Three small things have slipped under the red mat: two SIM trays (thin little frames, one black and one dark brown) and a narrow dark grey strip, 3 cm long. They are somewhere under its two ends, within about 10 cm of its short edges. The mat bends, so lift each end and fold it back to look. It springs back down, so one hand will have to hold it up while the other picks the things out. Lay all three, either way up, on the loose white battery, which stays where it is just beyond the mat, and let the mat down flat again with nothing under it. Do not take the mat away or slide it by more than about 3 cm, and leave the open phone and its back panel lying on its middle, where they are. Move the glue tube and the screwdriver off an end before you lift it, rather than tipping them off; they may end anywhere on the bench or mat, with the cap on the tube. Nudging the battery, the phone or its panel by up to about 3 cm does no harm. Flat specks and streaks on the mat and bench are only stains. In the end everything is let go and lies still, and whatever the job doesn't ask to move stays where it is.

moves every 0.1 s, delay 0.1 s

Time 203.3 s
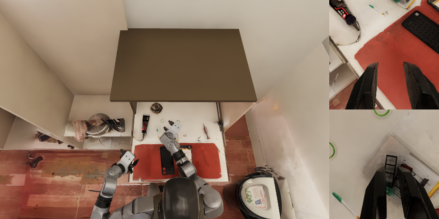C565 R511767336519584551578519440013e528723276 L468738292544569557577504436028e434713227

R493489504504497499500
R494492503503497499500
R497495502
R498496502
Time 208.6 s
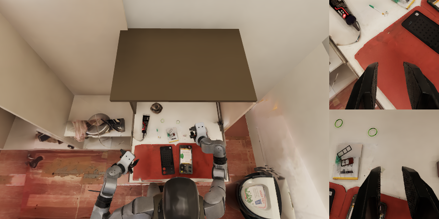C565 R541746331471571565595513528023e568727273 L468738292544569557577504436028e434713227

R507496499501496501500e519491495
R507496499501496501500e521489494
R503497499
R497499498500499503500
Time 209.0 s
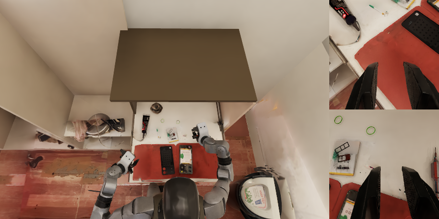C565 R543745330469571564594511534023e573725272 L468738292544569557577504436028e434713227

hold
R502498500
R500498500
R500498500
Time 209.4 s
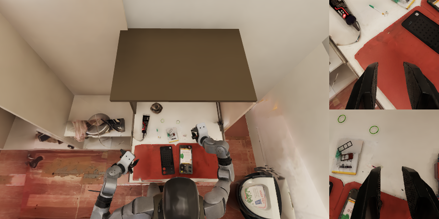C565 R543746330468570563593511535023e574724272 L468738292544569557577504436028e434713227

R501498500
R501498500
hold
hold
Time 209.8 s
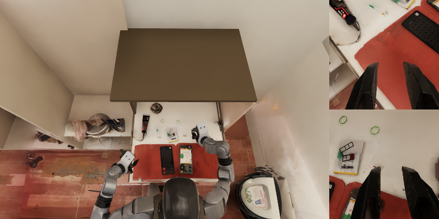C565 R543745330467570564593513534023e574725271 L468738292544569557577504436028e434713227

hold
hold
hold
hold
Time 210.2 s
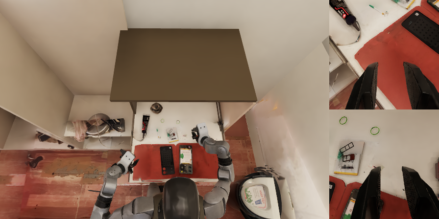C565 R543745330467570564593513534023e574725271 L468738292544569557577504436028e434713227

hold
hold
hold
hold
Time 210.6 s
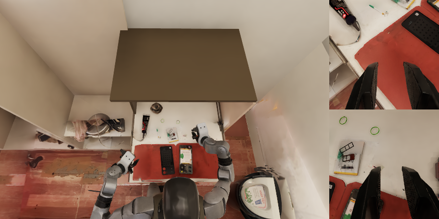C565 R543745330467570564593513534023e574725271 L468738292544569557577504436028e434713227

hold
hold
hold
hold
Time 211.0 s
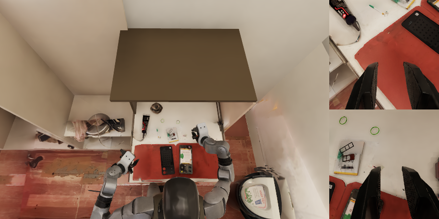C565 R543745330467570564593513534023e574725271 L468738292544569557577504436028e434713227

done
